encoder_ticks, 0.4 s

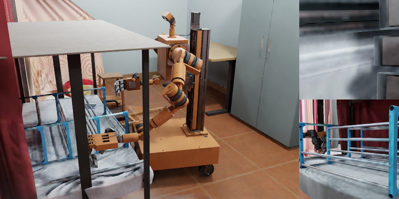R joints 54 -69 -85 -94 19 -27 90, 321 -323 216, -5 99 12, -59 -12 80, 114, tips -130 -31 146, -226 -161 109, -204 -194 105, -175 -219 94. L joints -118 -35 -25 65 88 -41 11, 619 616 72, -9 -23 -97, 63 74 -24, 35, tips -135 61 127, -130 103 125, -106 129 125, -82 153 114. Torso joints 358. Base. Camera 591 2127 964, -17 -92 -34, -98 18 0
2667,1265,1080,980,2264,1736,3070,114,-130,-31,146,-226,-161,109,-204,-194,105,-175,-219,94,708,1651,1766,2786,3054,1582,2178,35,-135,61,127,-130,103,125,-106,129,125,-82,153,114,358,0,0,2048

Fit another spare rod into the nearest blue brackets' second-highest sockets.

2667,1265,1080,980,2264,1736,3070,114,-131,-31,146,-225,-161,110,-203,-194,105,-174,-219,94,708,1645,1766,2782,3054,1582,2178,34,-135,61,127,-130,103,125,-105,128,125,-82,153,114,358,0,0,2048
